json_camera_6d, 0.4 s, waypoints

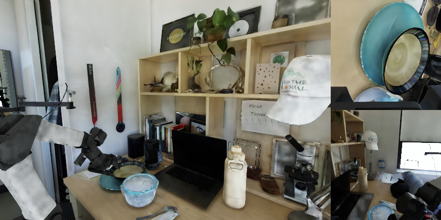R -237 298 766, 21 73 65, 27 -68 68, 41. Camera 517, -1 -99 -13
{"arm": {"position": [-0.237, 0.298, 0.766], "rotation": [-0.939, -0.037, 0.343, 0.275, -0.683, 0.677], "gripper": 0.041}}

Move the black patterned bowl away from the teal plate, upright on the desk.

{"arm": {"position": [-0.232, 0.306, 0.789], "rotation": [-0.939, -0.047, 0.341, 0.270, -0.716, 0.643], "gripper": 0.040}}
